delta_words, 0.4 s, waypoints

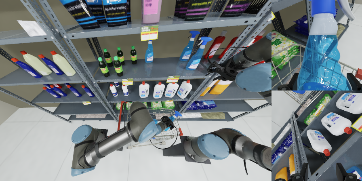R 490 365 410, 5 90 43, -67 -29 69, 50. L 335 908 306, 70 56 43, 52 0 -85, 78. Camera 479, -5 75 65, 100 7 0

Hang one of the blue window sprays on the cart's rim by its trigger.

R right 0 cw 1 close 1 L right 5 up 26 near 2 tipaway 6 cw 12 tipright 13 close 39
